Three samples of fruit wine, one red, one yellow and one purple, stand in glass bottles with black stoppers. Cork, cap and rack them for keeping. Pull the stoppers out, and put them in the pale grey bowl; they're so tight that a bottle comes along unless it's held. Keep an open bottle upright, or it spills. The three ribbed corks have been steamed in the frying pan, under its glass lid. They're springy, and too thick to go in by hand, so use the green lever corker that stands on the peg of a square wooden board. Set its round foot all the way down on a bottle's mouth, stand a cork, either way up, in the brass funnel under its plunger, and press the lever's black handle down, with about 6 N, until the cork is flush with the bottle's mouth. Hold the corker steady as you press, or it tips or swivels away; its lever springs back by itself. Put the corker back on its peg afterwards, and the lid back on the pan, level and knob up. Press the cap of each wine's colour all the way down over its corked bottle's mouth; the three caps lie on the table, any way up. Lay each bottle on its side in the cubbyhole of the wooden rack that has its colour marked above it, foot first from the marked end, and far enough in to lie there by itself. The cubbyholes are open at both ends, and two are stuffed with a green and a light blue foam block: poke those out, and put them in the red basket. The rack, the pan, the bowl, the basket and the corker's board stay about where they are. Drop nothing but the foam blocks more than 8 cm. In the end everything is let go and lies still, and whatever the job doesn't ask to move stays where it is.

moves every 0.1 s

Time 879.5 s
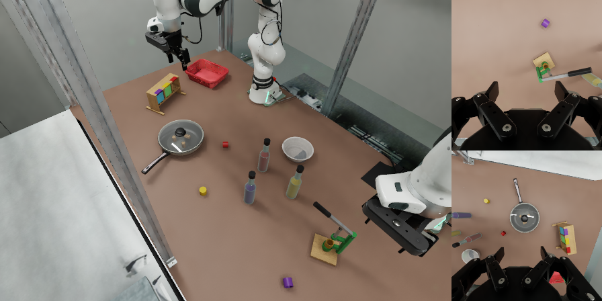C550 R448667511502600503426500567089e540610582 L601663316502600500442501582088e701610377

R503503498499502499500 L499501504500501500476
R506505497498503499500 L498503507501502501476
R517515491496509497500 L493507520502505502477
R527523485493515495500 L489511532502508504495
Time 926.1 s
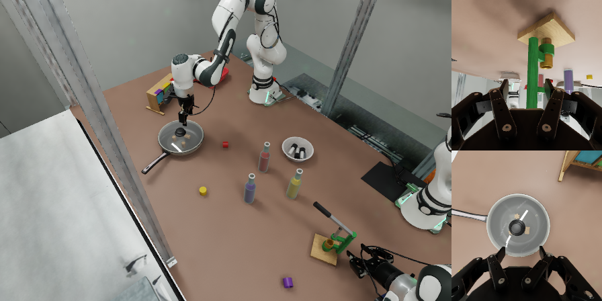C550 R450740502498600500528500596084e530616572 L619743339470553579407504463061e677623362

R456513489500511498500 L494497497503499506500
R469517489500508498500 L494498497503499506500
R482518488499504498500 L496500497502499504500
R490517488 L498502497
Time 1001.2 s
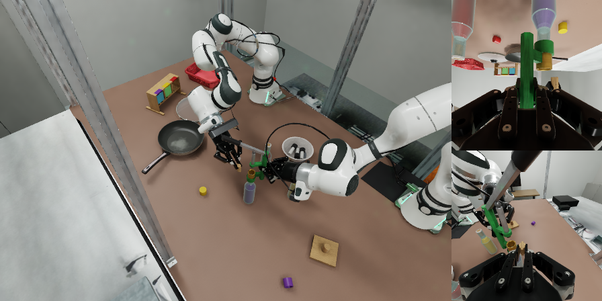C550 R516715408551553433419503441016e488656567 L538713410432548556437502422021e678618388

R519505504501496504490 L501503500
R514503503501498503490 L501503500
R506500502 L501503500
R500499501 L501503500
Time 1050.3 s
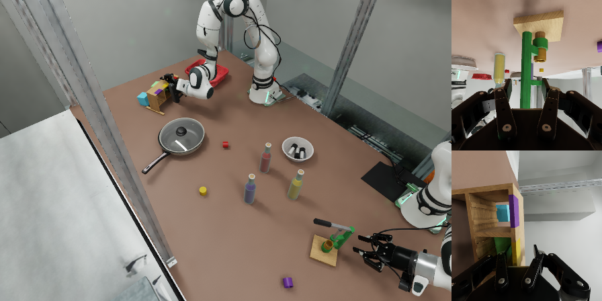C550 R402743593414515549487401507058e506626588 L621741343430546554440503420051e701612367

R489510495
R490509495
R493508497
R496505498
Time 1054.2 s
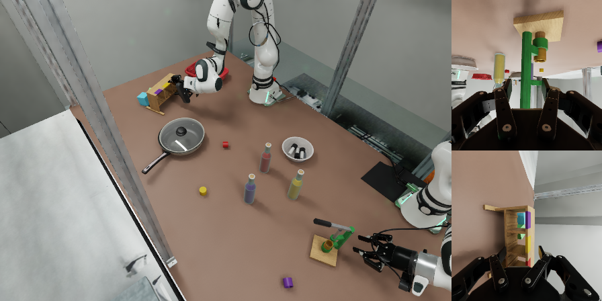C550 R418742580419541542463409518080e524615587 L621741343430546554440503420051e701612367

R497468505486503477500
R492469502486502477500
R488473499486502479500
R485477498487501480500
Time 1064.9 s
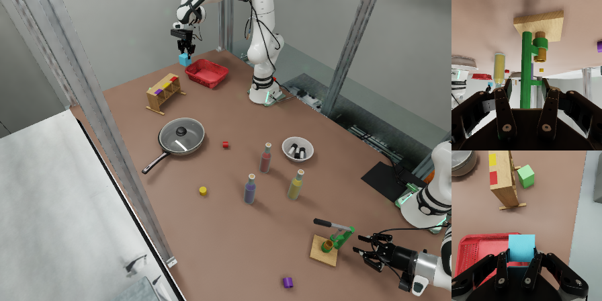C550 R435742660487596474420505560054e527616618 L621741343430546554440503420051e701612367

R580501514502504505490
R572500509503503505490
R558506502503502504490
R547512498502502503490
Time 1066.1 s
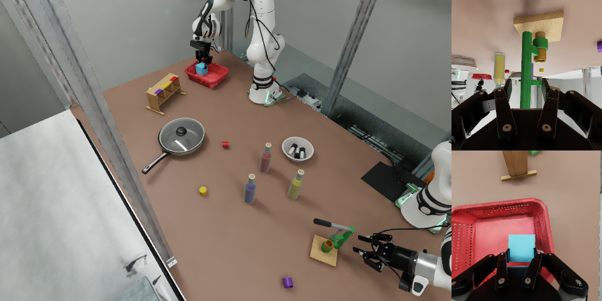C550 R459764666482596477423501564054e529617622 L621741343430546554440503420051e701612367

R504497495
R503494496
R504495496
R505495496
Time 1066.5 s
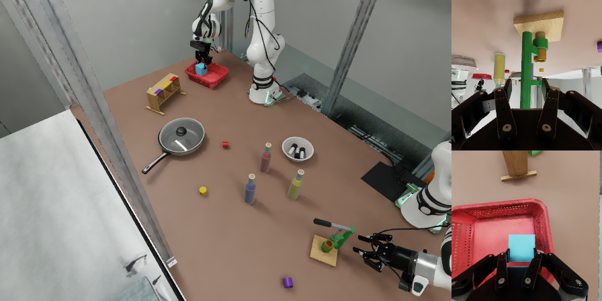C550 R458764666481596477423500564054e529617622 L621741343430546554440503420051e701612367

R506495496
R507495496
R507496497
R505497498
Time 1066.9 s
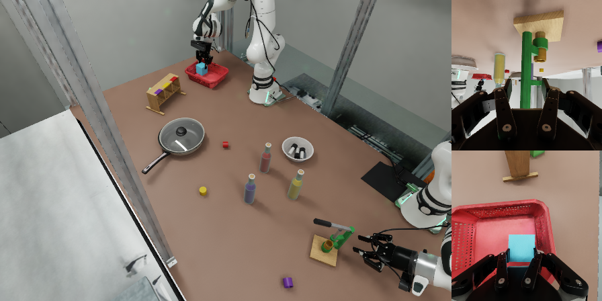C550 R459763665481596478423499563054e530616621 L621741343430546554440503420051e701612367

R503498499
hold
hold
R498502500
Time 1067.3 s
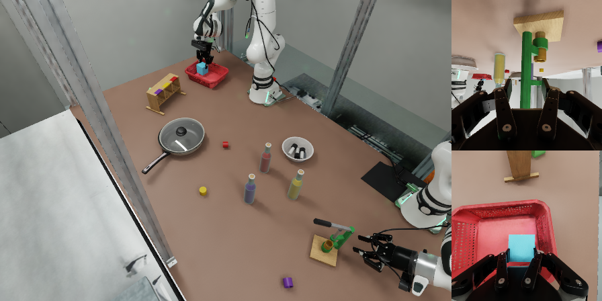C550 R460762665481596478423499563054e531615620 L621741343430546555440503420051e701612367

R498502501
R498502501
R499502501
R499502501
R499502501
R499502501
R499502501
R499502501
R499502501
R499502501
R499502501
R498501501
R498500501
R498500501
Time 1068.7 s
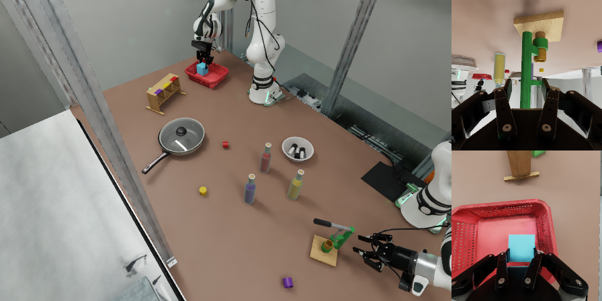C550 R460763665481596478423499563054e530616620 L621741343430546555440503420051e701612367

R498499501
hold
hold
hold
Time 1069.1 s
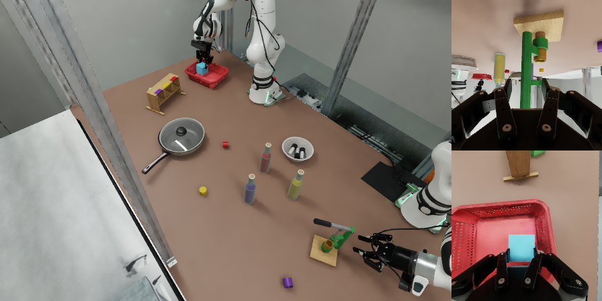C550 R459762665480596478423499563054e530616620 L621741343430546555440503420051e701612367

hold
hold
R500500499500500499523
R500500499500500499523
R500500499500500499523
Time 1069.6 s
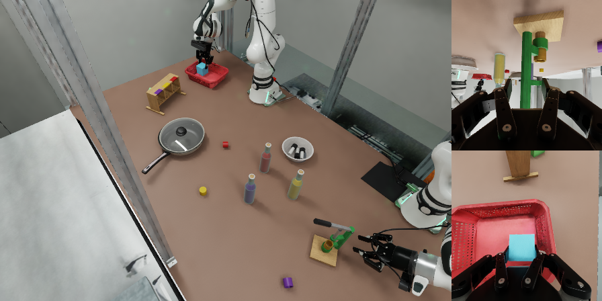C550 R459762665480596478423499563067e530616620 L621741343430546555440503420051e701612367

R500500499500500499516
hold
hold
hold
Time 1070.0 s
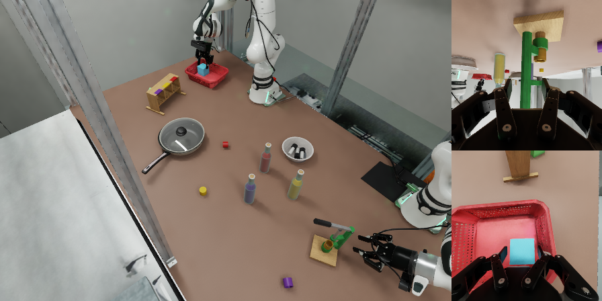C550 R459762665481596478423499563076e530616620 L621741343430546555440503420051e701612367

hold
hold
R502500501
R502500501
R502500501
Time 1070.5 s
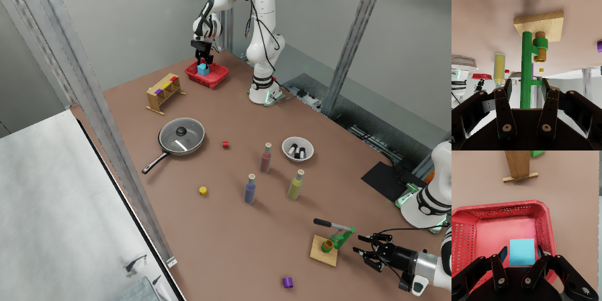C550 R459762665481596478423499564076e530616620 L621741343430546555440503420051e701612367

R502495501
R502489500
R500476499
R499463497
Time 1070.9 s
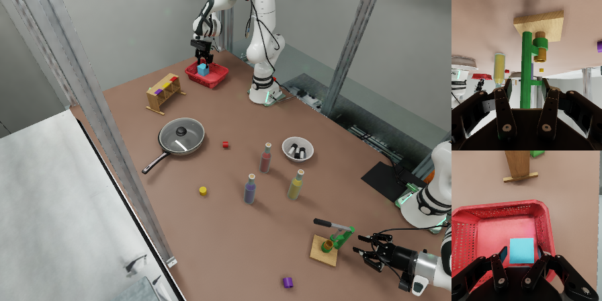C550 R459761665482596477423500563076e531615620 L621741343430546555440503420051e701612367

R493455491500503500500
R488451484501505499500
R476457470501510497512
R466466460501513495512
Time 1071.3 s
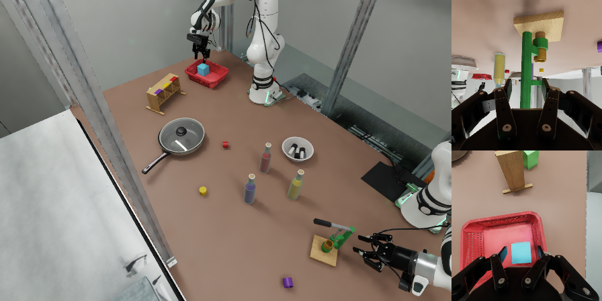C550 R454750662483596479427502569083e534613614 L621741343430546555440503420051e701612367

R453473448502517494511
R445476442502519493500
R439475439502520493500
R437473439502521493500
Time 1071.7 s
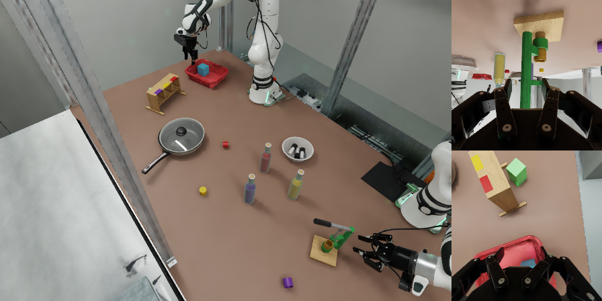C550 R437743645487598484443506582088e533612608 L621741343430546555440503420051e701612367

R436472441502522494500
R435474442502522493500
R432478443502523493500
R430482442501523493500
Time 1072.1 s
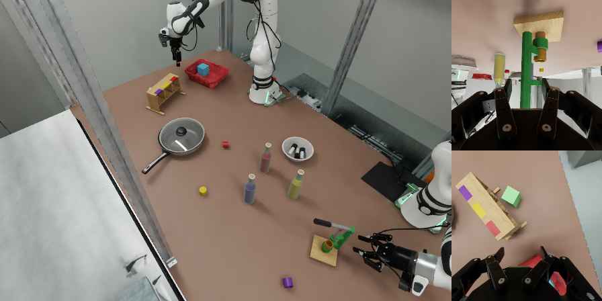C550 R419734626491599491465506593088e527613605 L621741343430546555440503420051e701612367

R428489442501524494500
R427495442502524494500
R430507445502524494500
R433517448502523494500
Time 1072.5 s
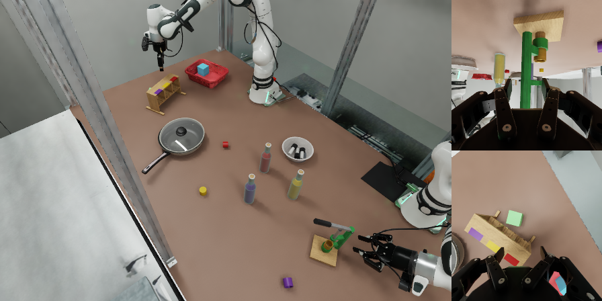C550 R400731608495600496491504599088e515620604 L621741343430546555440503420051e701612367

R442530457502520495500
R451539467502518495500
R463544478502514496500
R473545486501511497500e463535490
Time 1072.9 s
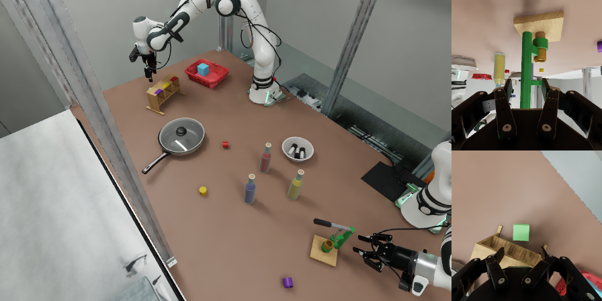C550 R388743598500600500510501600088e500630601 L621741343430546555440503420051e701612367

R482539492500507499500e473527492
R487533495500504500500
R490523494
R491515494
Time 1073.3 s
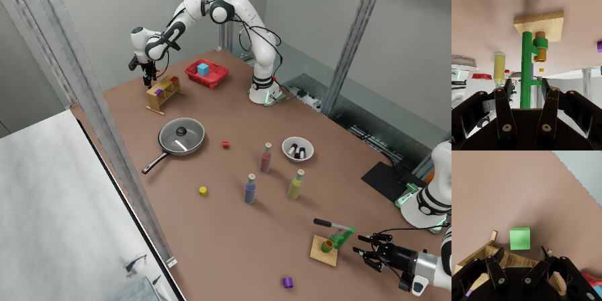C550 R386754597503600502515498599088e494637600 L621741343430546555440503420051e701612367

R492507494498500502500
R493501494498500502500
R493498494498500502500
R493498494498500502500
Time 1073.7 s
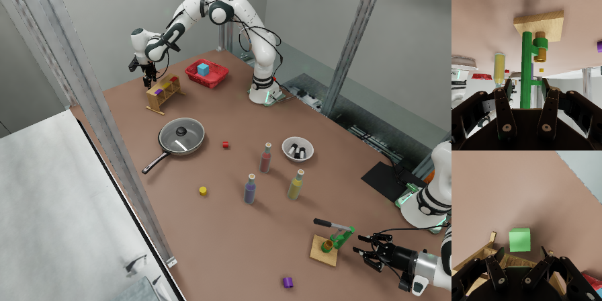C550 R386755597503600502515498599088e493638600 L621741343430546555440503420051e701612367

R494498494498500502500
R495499494498500502500
R495500494
R496500495
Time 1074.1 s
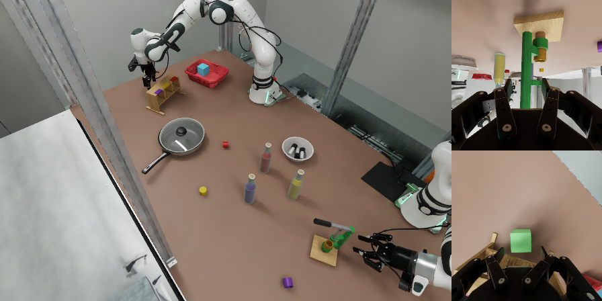C550 R385755597501600502515498599088e493638599 L621741343430546555440503420051e701612367

R498501496
R499501497
R500500497
R500500498
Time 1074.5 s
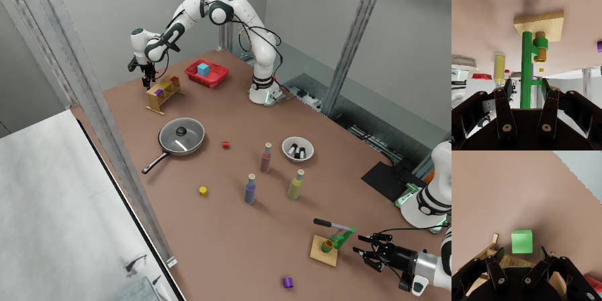C550 R384755596501600501516499599088e493638599 L621741343430546555440503420051e701612367

hold
hold
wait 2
R499504500
R498509500
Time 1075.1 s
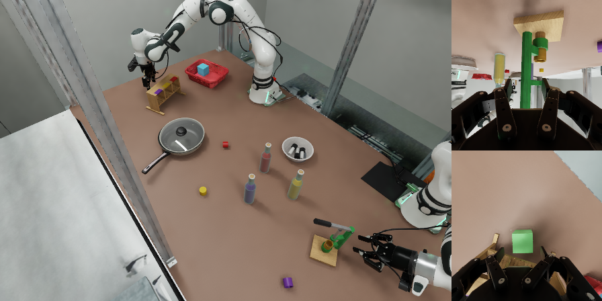C550 R384755596501600500516500599088e493639599 L621741343430546555440503420051e701612367

R497520499
R495530499
R495535499
R495537499
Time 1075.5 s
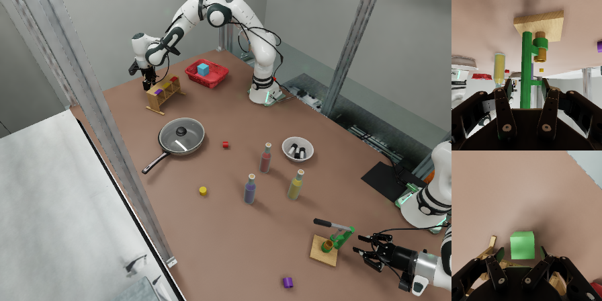C550 R384763595501600499516501599088e490642600 L621741343430546555440503420051e701612367

R496529500
R496520500
R497510501
R498502501
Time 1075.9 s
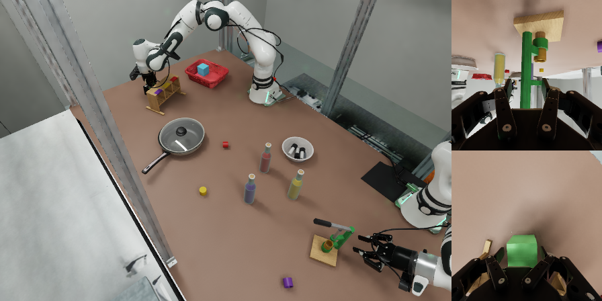C550 R383770595501600499516501599088e488646600 L621741343430546555440503420051e701612367

R499499501
R499498501
R500498502501499500460
R500499502501499500460
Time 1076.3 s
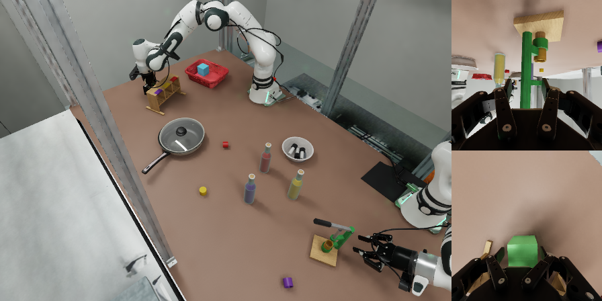C550 R382770595501600499516501599079e487646600 L621741343430546555440503420051e701612367

R501499502501500500460
R501499502501500500460
R501499502501500500460
R501499502501500500460
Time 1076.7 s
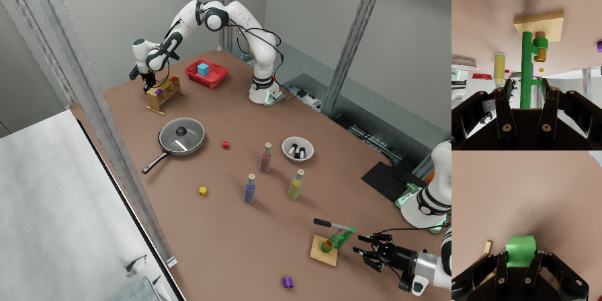C550 R382770595501600499516501599055e487646600 L621741343430546555440503420051e701612367

R501499502501500500460
R501499502501500500460
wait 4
R499496502
R497494503
R493484506
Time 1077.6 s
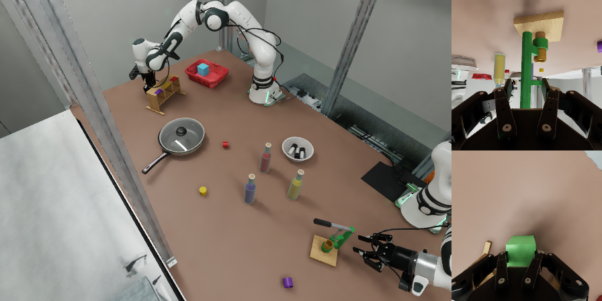C550 R382769596500600499516501599055e488646600 L621741343430546555440503420051e701612367

R490474508
R490460509
R491450509
R496442508
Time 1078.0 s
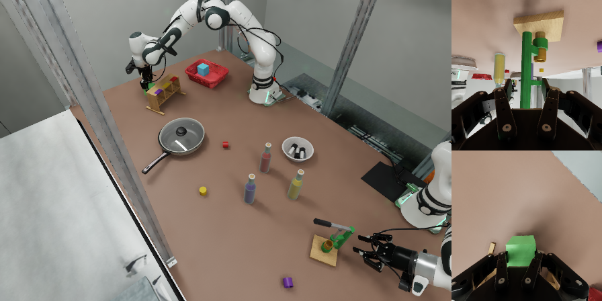C550 R378759598499600501517500599055e489644600 L621741343430546555440503420051e701612367

R501438508499500498490
R510434513499502498490
R518431517499504498490
R530429527498506498490
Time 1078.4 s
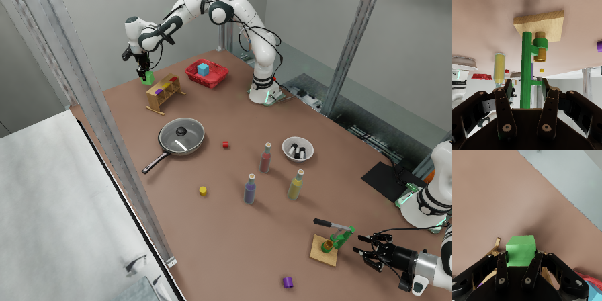C550 R378739603499600502518498598055e495636600 L621741343430546555440503420051e701612367

R541429534498507498490
R556439542497509498490
R568448545496510498490
R580464546496510498490
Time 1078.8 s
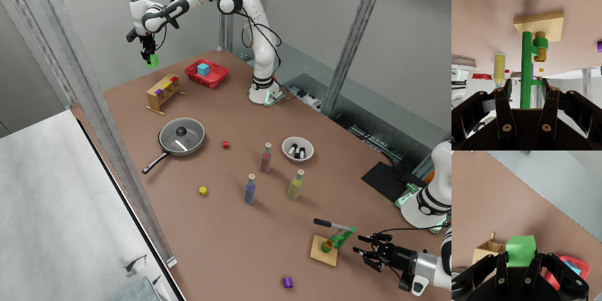C550 R389720618499600504527496596055e507625603 L621741343430546555440503420051e701612367

R587475546495510499490
R593489543495510499490
R595498540496510500490
R595508534496511501490
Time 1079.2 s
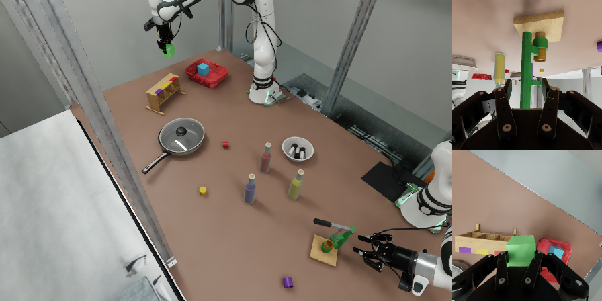C550 R414714635502600504537496593055e524615603 L621741343430546555440503420051e701612367

R596514529496511502490
R596521523496511502490
R596526519497511503490
R593531513497511503490
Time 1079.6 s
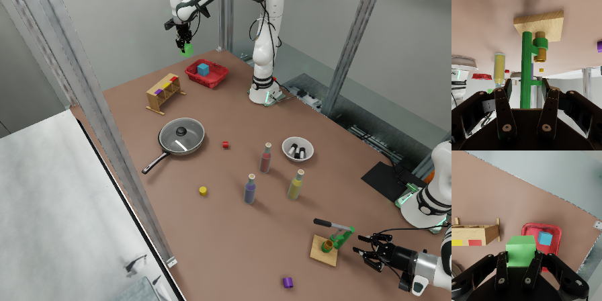C550 R440721646504600503548496588055e541609602 L621741343430546555440503420051e701612367

R590534509498511503490
R583536505498510503490
R577537502499509503490
R564537500500508503490
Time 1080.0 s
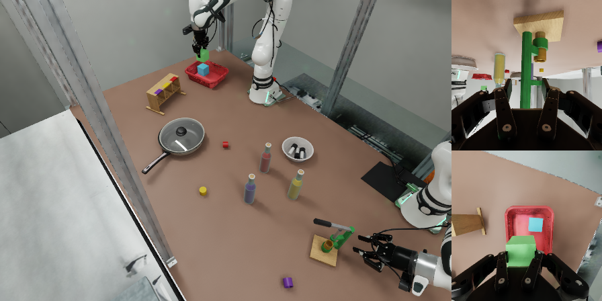C550 R464732650503600500558498582055e553607599 L621741343430546555440503420051e701612367

R554536499501508503490e529500494
R540537499501506502490e514500500
R529539499502505502490
R516544497502504501490
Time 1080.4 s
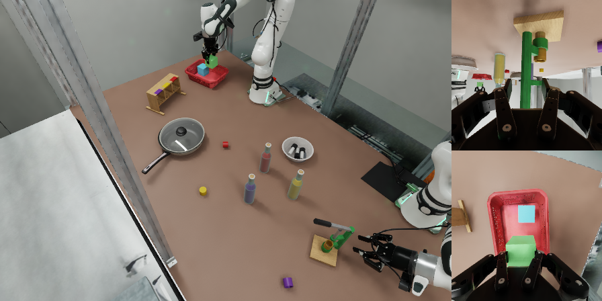C550 R476744650501600500562500578055e556607599 L621741343430546555440503420051e701612367

R508549496
R502552497
R500553499
R498544501
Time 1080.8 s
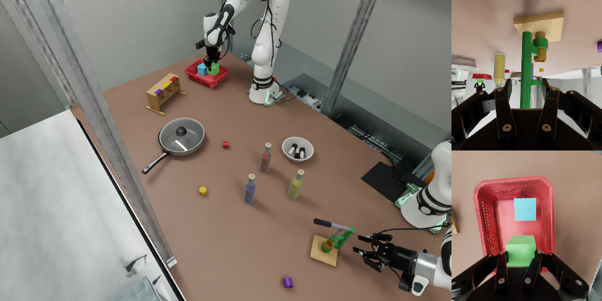C550 R478757649500600502562499578055e548608603 L621741343430546555440503420051e701612367

R498534501
R497520500
R496509500
R494502500499503501490
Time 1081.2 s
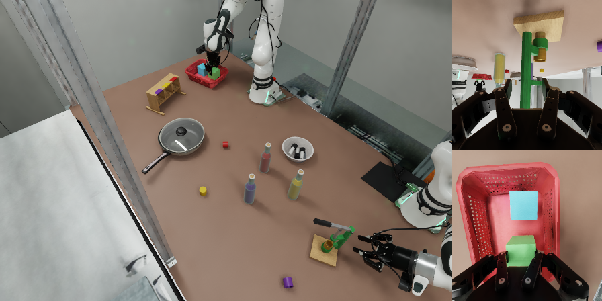C550 R479764649502600502562497579055e541609606 L621741343430546555440503420051e701612367

R494500500499503501490
R494500499499503501490
R495500499499503501490
R496501499
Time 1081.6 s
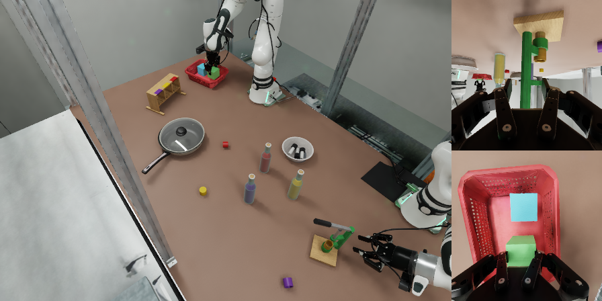C550 R478763649501600502563498577055e541609606 L621741343430546555440503420051e701612367

R497501499
R499502500
hold
hold
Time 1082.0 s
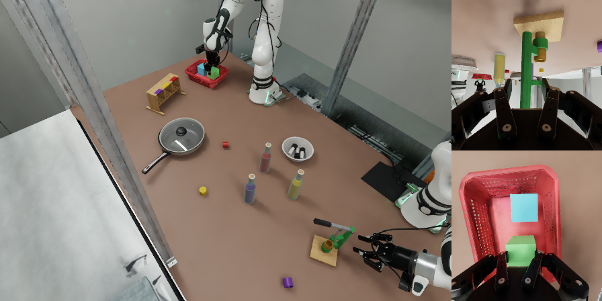C550 R478763649501600501564499577055e541610606 L621741343430546555440503420051e701612367

hold
hold
hold
hold
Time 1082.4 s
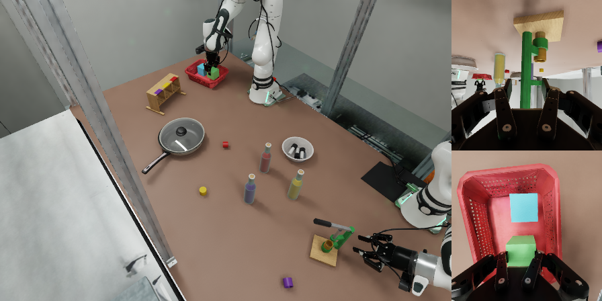C550 R478764649501600501564498577055e540610606 L621741343430546555440503420051e701612367

hold
hold
R500499500500499500521
R500499500500499500521
R500499499500499500521
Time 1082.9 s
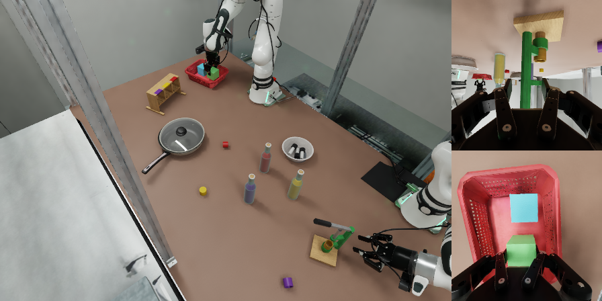C550 R478764649501600501564498577068e540610606 L621741343430546555440503420051e701612367

R500499499500499500514
hold
hold
hold
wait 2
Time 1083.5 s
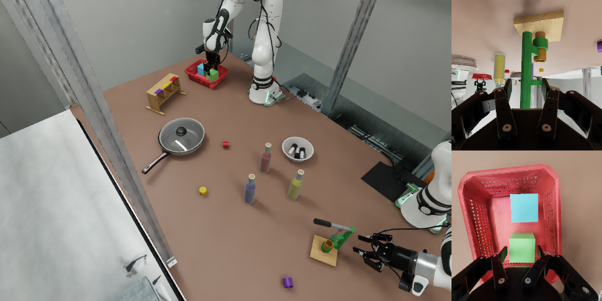C550 R477764649501600501564498577076e540610606 L621741343430546555440503420051e701612367

hold
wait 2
R501493500
R501487500
R500473498
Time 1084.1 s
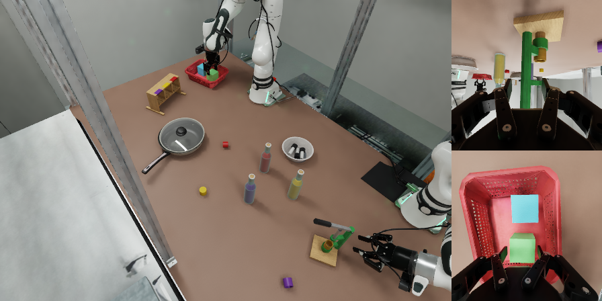C550 R477763649501600501563499577076e541609606 L621741343430546555440503420051e701612367

R501460495
R499454484500500500509
R498452474501500500509
R495462454502500499508
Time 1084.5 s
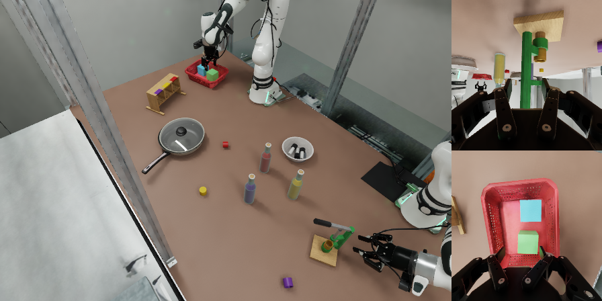C550 R474752645500600500563500578085e550608601 L621741343430546555440503420051e701612367

R493474438
R491485422503501498500
R490491413503501498500
R489493408502501498500
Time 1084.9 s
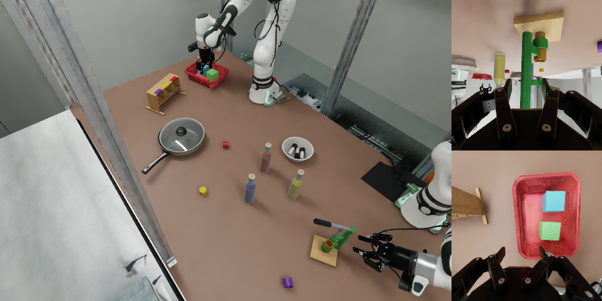C550 R468747623501600502561498579085e557607595 L621741343430546555440503420051e701612367

R487492407
R486491407501502498500
R485490408
R482489408501502498500
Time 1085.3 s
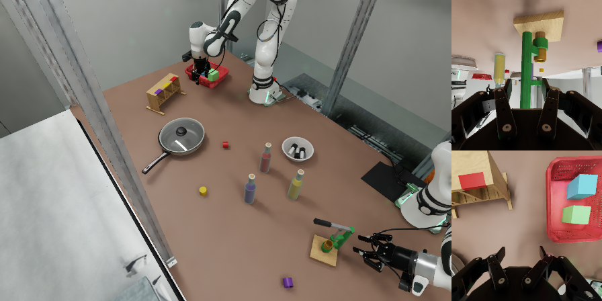C550 R464745594501600503560497580085e557607591 L621741343430546555440503420051e701612367

R479490408501502498500
R477493407500502497500
R476496406500503496500
R474499405499503495500
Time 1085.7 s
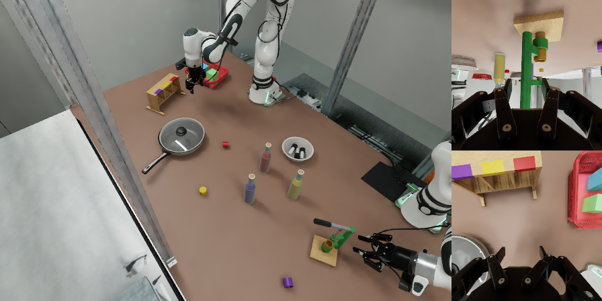C550 R458741566500600505559496581085e553608588 L621741343430546555440503420051e701612367

R473501405500503495500
R472501406500502495500
R470501409502502495500
R469501413503501496500
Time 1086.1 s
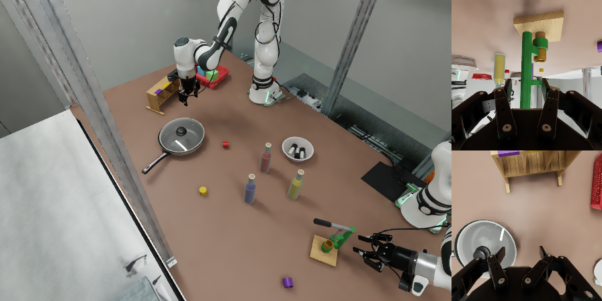C550 R452739536502600503559496581085e540610585 L621741343430546555440503420051e701612367

R469501415503502496500
R470502422503502497500
R471503428503502497500
R473506441503502498500
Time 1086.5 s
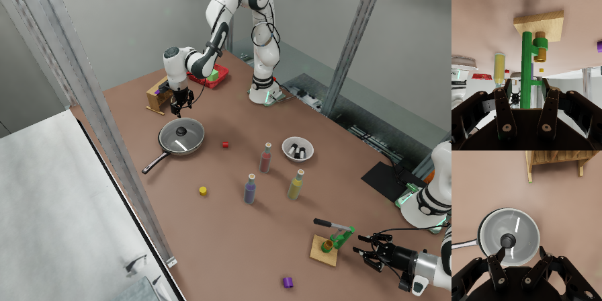C550 R447737511504600503558495581085e525616580 L621741343430546555440503420051e701612367

R475509451504502498500
R479515467504502499500
R483519479504502499500
R486521492504502500500
